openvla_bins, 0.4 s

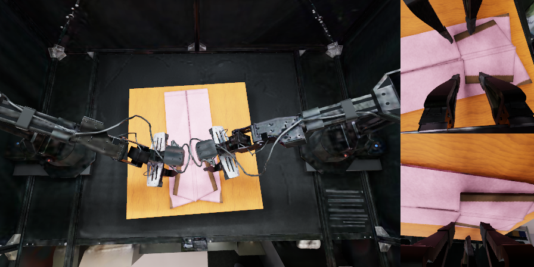R 12 90 706, -60 40 69, 29 92 -27, 30. L -68 97 704, 62 28 74, -8 95 -29, 29. Camera 840, 1 -30 -95

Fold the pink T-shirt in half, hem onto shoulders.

129 124 119 128 128 128 141 126 124 118 128 128 128 138
